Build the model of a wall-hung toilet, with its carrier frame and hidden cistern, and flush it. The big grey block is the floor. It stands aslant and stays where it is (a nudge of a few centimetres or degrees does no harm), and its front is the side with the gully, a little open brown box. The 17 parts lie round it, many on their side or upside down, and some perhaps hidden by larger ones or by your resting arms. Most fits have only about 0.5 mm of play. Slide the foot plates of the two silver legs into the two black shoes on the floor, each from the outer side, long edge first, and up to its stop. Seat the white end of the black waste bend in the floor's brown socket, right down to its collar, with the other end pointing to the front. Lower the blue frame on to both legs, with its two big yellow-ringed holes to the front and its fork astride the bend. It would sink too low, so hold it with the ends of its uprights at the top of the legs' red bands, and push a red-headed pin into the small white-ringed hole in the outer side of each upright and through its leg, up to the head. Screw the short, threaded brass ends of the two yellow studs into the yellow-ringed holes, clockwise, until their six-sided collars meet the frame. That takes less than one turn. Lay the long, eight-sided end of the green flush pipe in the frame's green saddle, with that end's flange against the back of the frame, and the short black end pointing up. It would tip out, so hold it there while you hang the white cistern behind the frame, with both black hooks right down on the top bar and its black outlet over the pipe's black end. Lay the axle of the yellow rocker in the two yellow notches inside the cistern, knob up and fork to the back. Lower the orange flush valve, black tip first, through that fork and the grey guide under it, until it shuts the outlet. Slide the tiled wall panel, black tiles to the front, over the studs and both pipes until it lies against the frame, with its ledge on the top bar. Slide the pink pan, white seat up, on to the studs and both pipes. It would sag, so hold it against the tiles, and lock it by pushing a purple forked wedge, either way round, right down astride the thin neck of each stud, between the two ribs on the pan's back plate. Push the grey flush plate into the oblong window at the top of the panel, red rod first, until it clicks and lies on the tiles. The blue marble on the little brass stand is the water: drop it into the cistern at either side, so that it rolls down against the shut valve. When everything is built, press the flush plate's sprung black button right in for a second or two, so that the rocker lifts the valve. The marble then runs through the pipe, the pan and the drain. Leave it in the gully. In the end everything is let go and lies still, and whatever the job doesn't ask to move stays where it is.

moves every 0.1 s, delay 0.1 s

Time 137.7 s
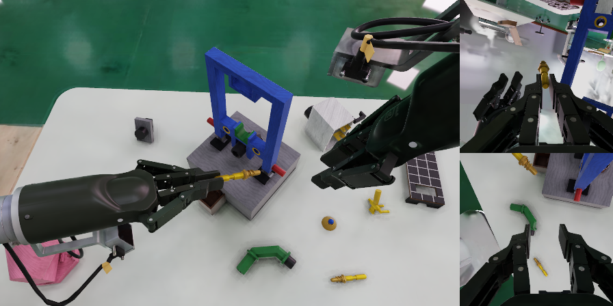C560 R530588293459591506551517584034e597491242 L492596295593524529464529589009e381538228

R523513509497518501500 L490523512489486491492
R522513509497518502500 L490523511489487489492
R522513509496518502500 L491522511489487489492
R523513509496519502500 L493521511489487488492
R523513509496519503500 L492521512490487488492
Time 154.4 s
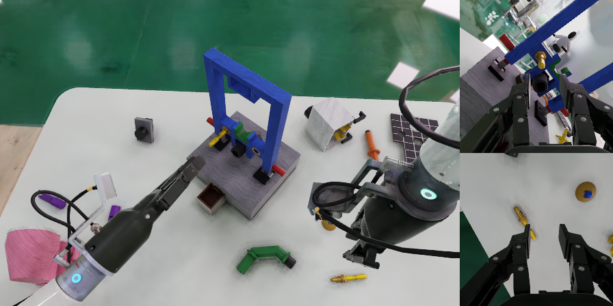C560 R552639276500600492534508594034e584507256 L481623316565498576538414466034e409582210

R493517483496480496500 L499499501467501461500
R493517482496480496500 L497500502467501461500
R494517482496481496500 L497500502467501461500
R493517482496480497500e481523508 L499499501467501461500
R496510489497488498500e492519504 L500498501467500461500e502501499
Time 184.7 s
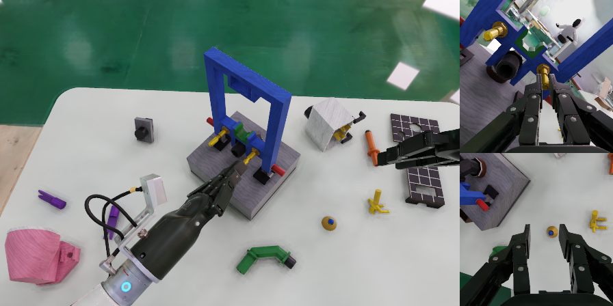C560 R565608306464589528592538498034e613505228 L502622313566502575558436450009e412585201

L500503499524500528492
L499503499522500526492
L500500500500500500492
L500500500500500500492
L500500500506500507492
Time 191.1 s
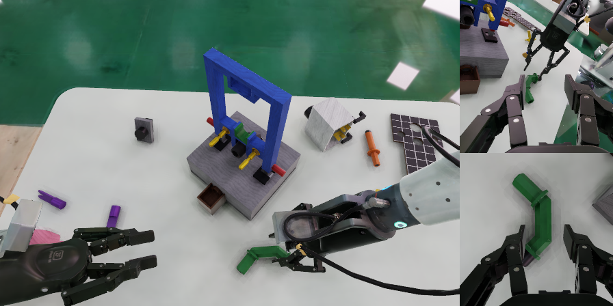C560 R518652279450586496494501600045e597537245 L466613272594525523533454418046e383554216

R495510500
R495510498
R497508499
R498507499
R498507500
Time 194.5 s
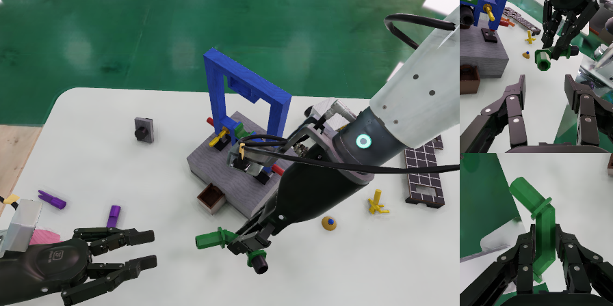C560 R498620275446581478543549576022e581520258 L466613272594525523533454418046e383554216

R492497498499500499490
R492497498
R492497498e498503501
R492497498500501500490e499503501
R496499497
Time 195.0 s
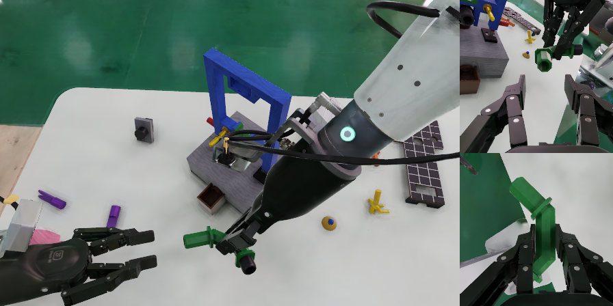C560 R494618275447581477544550574022e578520260 L466613272594525523533454418046e383554216

hold
hold
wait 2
L510502501
L518504503501499501500
L513503502
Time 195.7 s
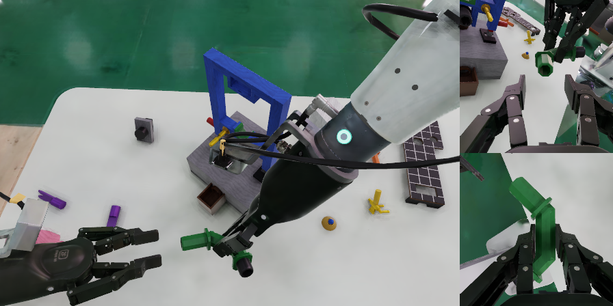C560 R493618274447581477545550574022e579520260 L470613272594524523532454417046e383554215

L507504502
L509504503
L510502503
L508501502
L507501502
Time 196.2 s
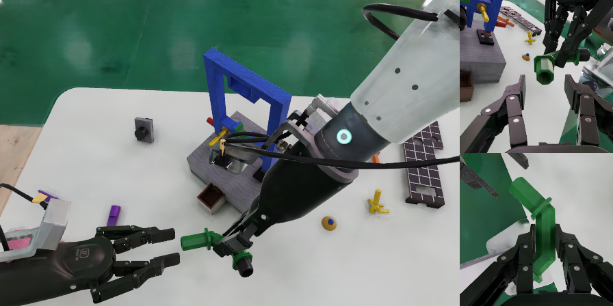C560 R493618274447581477545550574022e579520260 L475615273594525524533455417046e382553213

L507502502
L507502502
L507502501
L507502501
L504502500500500500464
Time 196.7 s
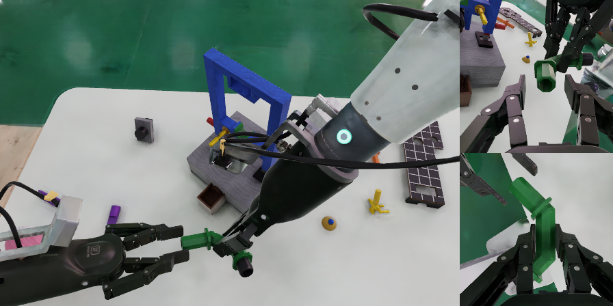C560 R493618274447581477545550574022e579520260 L478616275594525525534455417046e382554214

L501501499500500500464
L500501499500500500474
L500501500500500500489
L500501500500500500489
L500501500500500500489
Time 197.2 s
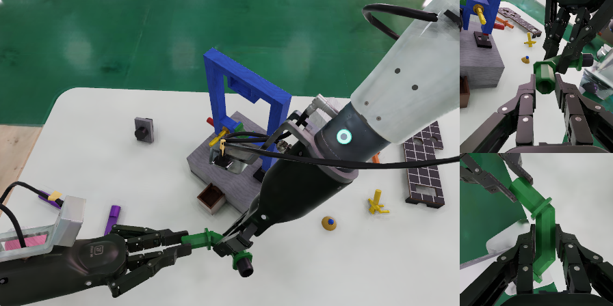C560 R493618274447581477545550574022e579520260 L479616275594525524533455417022e383554214

hold
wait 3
R500500500500500500525
R499500500500500500525
R500500500500500500519
R500500500500500500505
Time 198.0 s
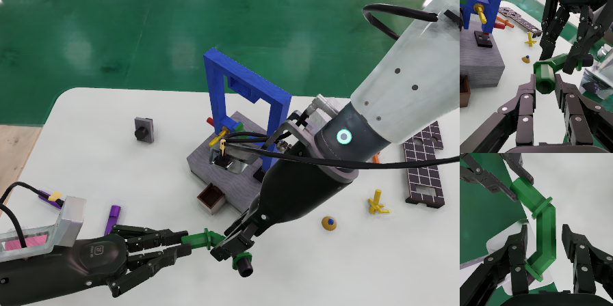C560 R493618274447581477545550574043e579520259 L479616275594525524534455417022e383555214

hold
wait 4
R506491503
R512482506
R516475509
R517474509
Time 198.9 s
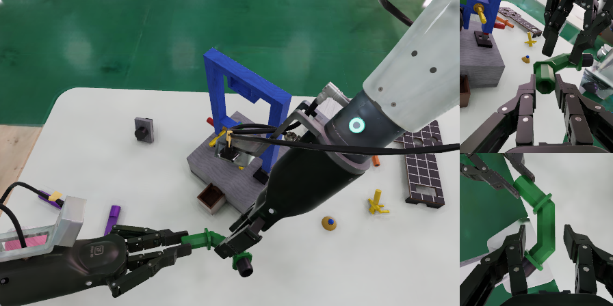C560 R496613275447581476544550574045e580517259 L479616275594525524534455417022e383555214

R523477511500504499500
R528480514500508497500
R524486512500508497500
R525489512500510496500 L500499502498498499490
R531491513500513495500 L500498505495495498490
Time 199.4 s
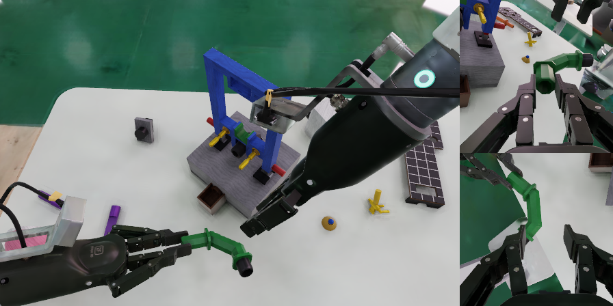C560 R507603280448583481553549569045e585510256 L479616275594525525534454418022e383555214

R529491515501511496500 L499499506495495498490
R529493515501512497500 L497500509494493497490
R532495515501514496500e518484484 L498499512491491495490
R529496514501512497500e515486486 L499499509492492495490
R527494516501512498500 L499499510493492495490
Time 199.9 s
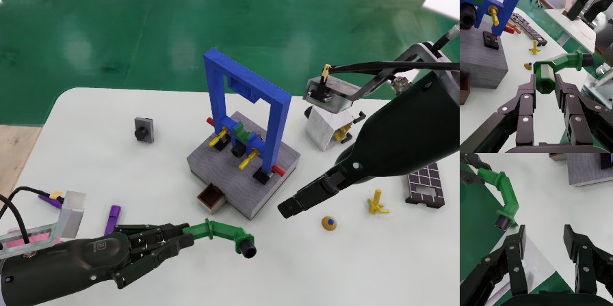C560 R521600286451587492570545555045e593504250 L480615278592522532539443428022e382555211

R531497516501514498500 L499499512491491494490
R528500513501511498500 L499499509492492495490
R528501513501512498500 L500498509492492494490
R532502515501514497500 L499499511491491493490
R529502513501512498500 L498500510493493494490
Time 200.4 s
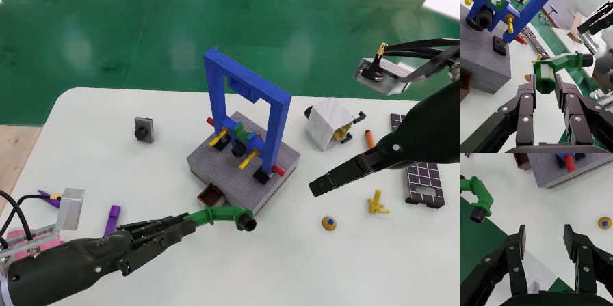C560 R535600293454589503582541539045e600501243 L480614283589518542542429443022e382556207

R528503513501512499500 L500499509493493493490
R531506514501514499500 L500498512492491492490
R528505513501512499500 L501499509492493493490
R528507512501512499500 L500499508492493493490
R531510514501514499500 L500498511492492492490
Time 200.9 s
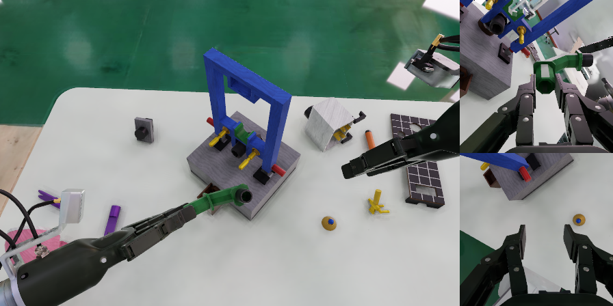C560 R548602299458589514590539521045e606502236 L480613288585514551539418458022e383559204

R529510512501512499500 L500499509493493493490
R528511512502512500500 L500499509493493493490
R530514512502513500500 L500498511493493491490
R530513510501512500500 L500499509493494492490
R516507505500506500500 L500498511493492490490
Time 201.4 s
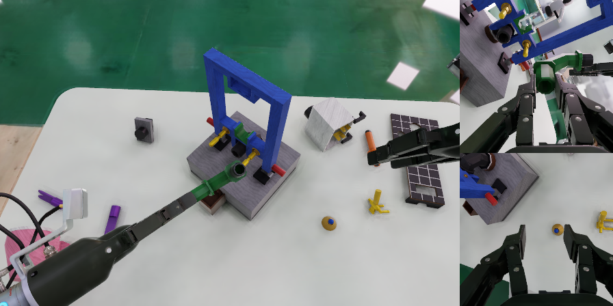C560 R562607306462589526592538502045e611504231 L480612293580510560531409474022e385563201

R506503501 L500497514491491488490
R501502499 L502499513490491486490
L501497514491490486490
L501498515491491486490
R502501500 L502499513492492487490
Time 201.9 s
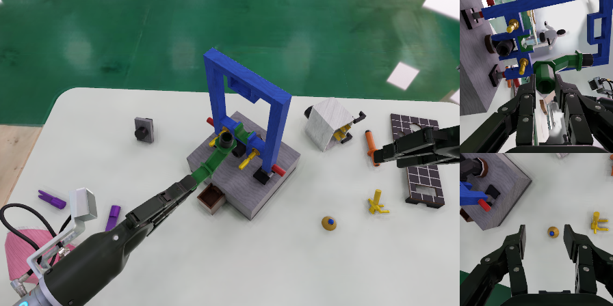C560 R564608307463589527592539499045e612505230 L481611299571503571512401492022e389568197

L501499510496495492490
L504499506498498496490
L504499507
L505498508
L504498508500499499490
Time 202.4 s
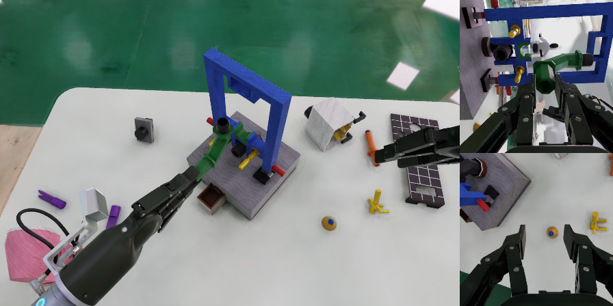C560 R565608307463589527592538498045e612505230 L482611303567501574503400498022e393572197

L504499507
L505499507499499499490
L503498506
L500497504
L498498503
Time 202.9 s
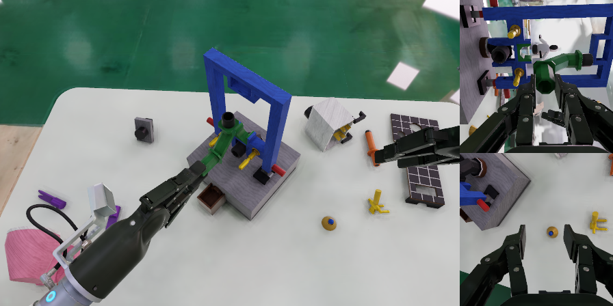C560 R565608307463589527592538499045e612505230 L485611305566501575501400500022e395574197

L498498502
L498499502
L498499502
L499499502
hold
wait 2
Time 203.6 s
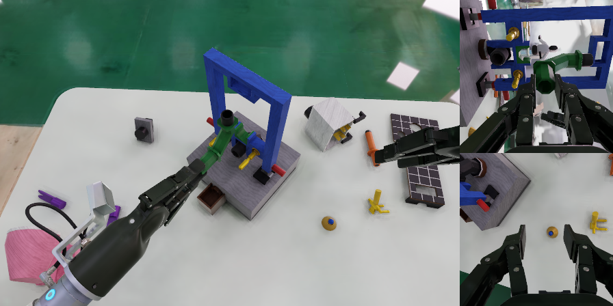C560 R565608307463589527592538499045e612505230 L484610306566501575502400500022e395574198

hold
L506500508
L512499515
L519498520500501499490
L522499521
L523498522
L522498520
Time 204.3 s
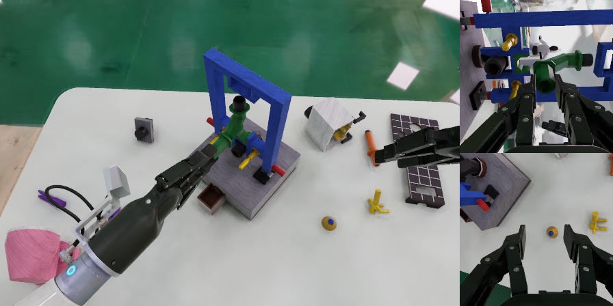C560 R565608307463589527592538499045e612505230 L490610315566501575502400500022e399576204

L516499513
L513499510
L512501510
L512501509
L511500507
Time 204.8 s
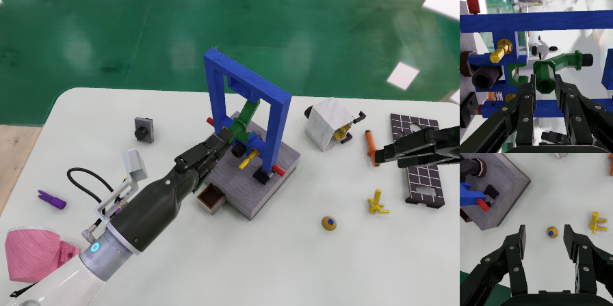C560 R565608307463589527592538499045e612505230 L497610322566501575501400500022e404579209

L509500505
L507502504
L506504503
L507505503
L508504503
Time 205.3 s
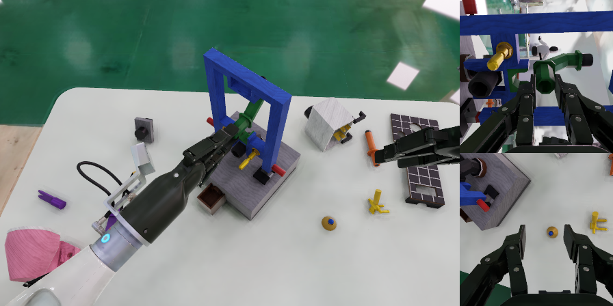C560 R565608307463589527592538499045e612505230 L499611325566501575501400500022e406580212

L506502501
L504500499
L502500499
L502500499
L502501498
L502501498
L502501499
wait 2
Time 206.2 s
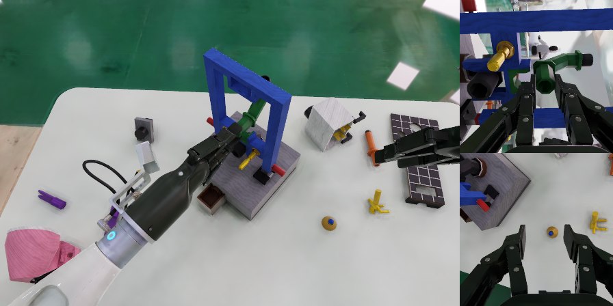C560 R565608307463589527592538499045e612505230 L501612326566500575501400500022e408580213

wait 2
L500503499
L501506498
L502504498
L502503499
L500503499
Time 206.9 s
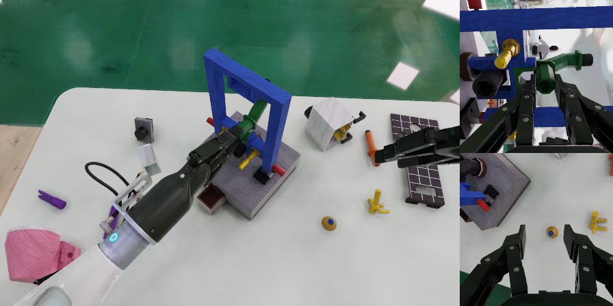C560 R565608307463589527592538499045e612505230 L501613325566501575501400500022e409581213

L500504500
L500503500
L501504500
L501504500
L501505500
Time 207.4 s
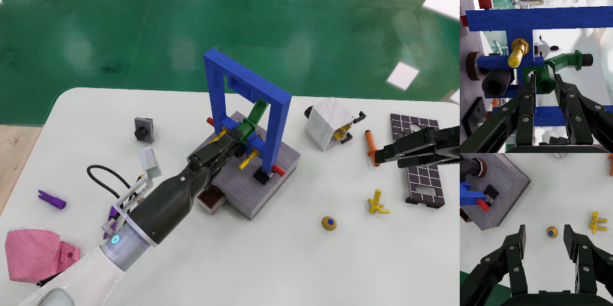C560 R565608307463589527592538499045e612505230 L501616325566501575501400500022e411582214

L501505500
L501503500
L501501501
L501502500
L501501500
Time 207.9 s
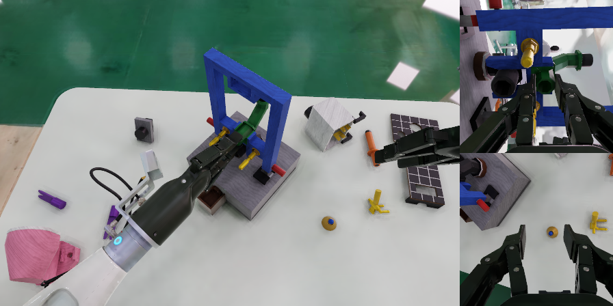C560 R565608307463589527592538499045e612505230 L501618325566501575501400500022e413582215

hold
hold
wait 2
L500501499
L499501499
L499501498
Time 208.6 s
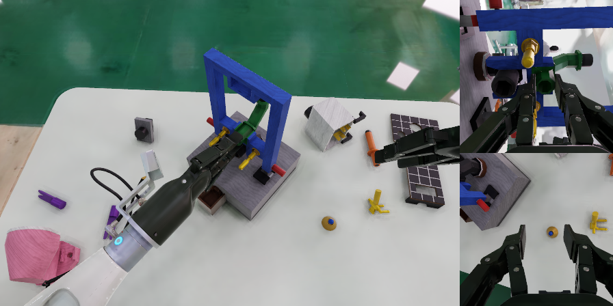C560 R565608307463589527592538499045e612505230 L501619325566500575501400500022e413583215

L499501498
L498501497
L498501497
L497501497
L497501497
L498501497
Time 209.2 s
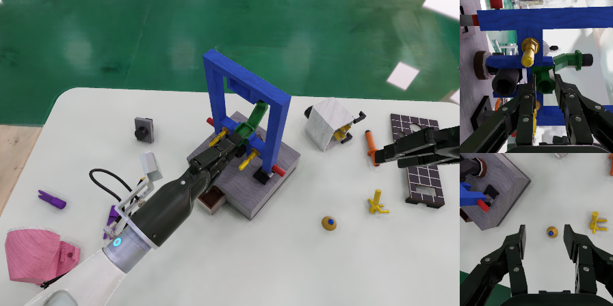C560 R565608307463589527592538499045e612505230 L501619325566500575501400500022e413583215

L500500500
hold
hold
hold
R499506506504498499484
R498512512507495498484
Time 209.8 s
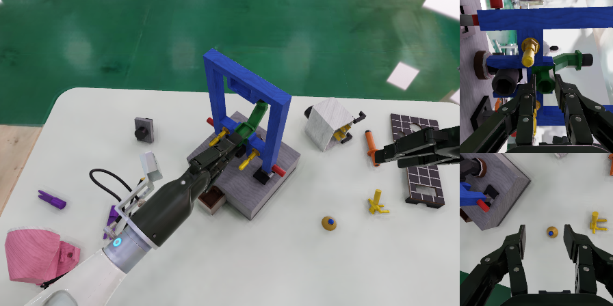C560 R565608307464589528592538500043e612505230 L501619325566500575501400500022e413583215

R497519519510492497489
R496523524513491496500
R496526525513490495500
R497527524513490495500
R496527525513491495500
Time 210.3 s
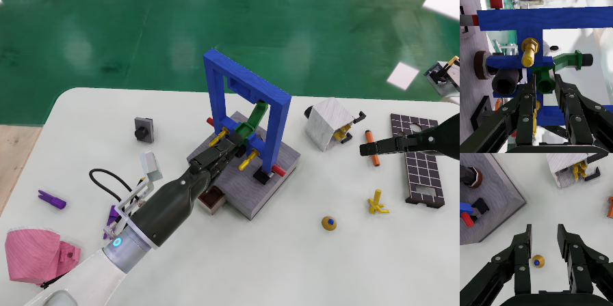C560 R563618319464584540593529522030e613512229 L501618325566500575501400500022e413583215

R495528524513491494500
R496517513508494496500
R495514511507495497500
R496514517509494496500
R496517515508494496500
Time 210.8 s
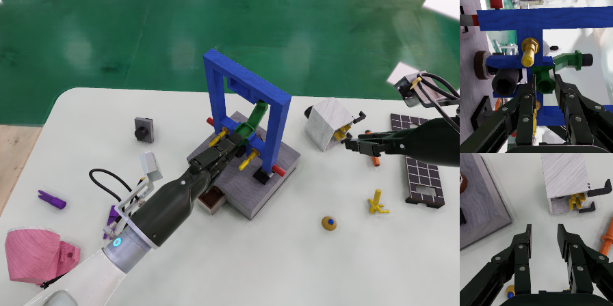C560 R561627329465579551591515538030e612520231 L501618325566500575501400500022e413583215

R497511507504497498500
R498508506503498498500
R498507509504497497500
R498508508504497497500
R498507506503498498500
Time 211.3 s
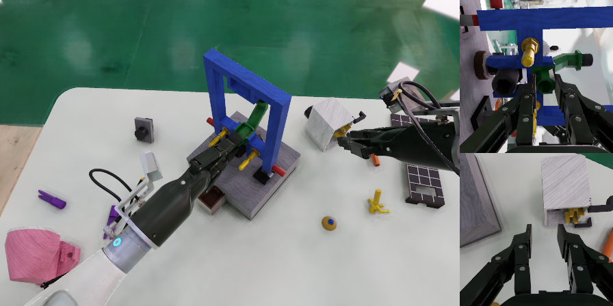C560 R560632334466576555589507545030e611525233 L501618325566500575501400500022e413583215

R498506506503498498500
R498506506503498498500
R499505505503498498500
R499506505503498499500
R499504503
